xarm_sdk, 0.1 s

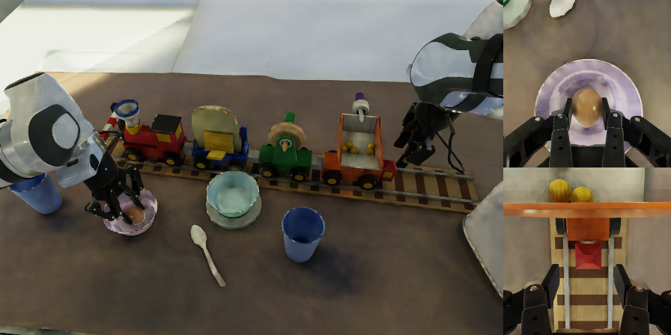R 553 -261 113, 1 20 -98, 100 -8 -1, 56. L 405 325 32, -14 -31 -94, -91 42 0, 40. Camera 9 2 705, 63 8 -77, 9 -100 -3
right.set_servo_cartesian([553.3, -261.2, 112.8, -179.6, -11.7, 85.2])
right.set_gripper_position(543)
left.set_servo_cartesian([404.7, 324.9, 31.8, 179.9, -19.9, -114.7])
left.set_gripper_position(385)

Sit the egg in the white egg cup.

right.set_gripper_position(546)
left.set_servo_cartesian([406.1, 325.4, 71.4, 180.9, -18.5, -115.5])
left.set_gripper_position(0)
